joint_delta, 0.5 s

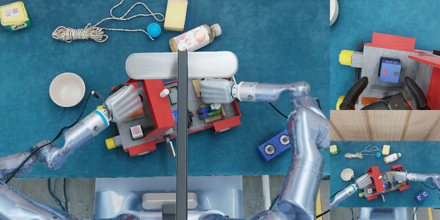R joints 64 -89 -12 -39 -132 63 -7, 450 -143 74, 21 -16 -96, -18 96 -20, 6, tips -26 101 103, -49 107 128, -53 87 95, -55 85 65, -70 83 53. L joints -30 -76 -26 -104 90 28 66, 384 138 139, 15 4 -99, 41 -91 3, 54, tips 25 93 125, 45 133 141, 38 76 82, 48 75 63, 62 70 51. Camera 49 14 1346, 25 0 -97, 0 -100 0

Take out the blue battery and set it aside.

R500500500500500500500494t500500500i500500500 L407525574585658546300496t500500500i500500500
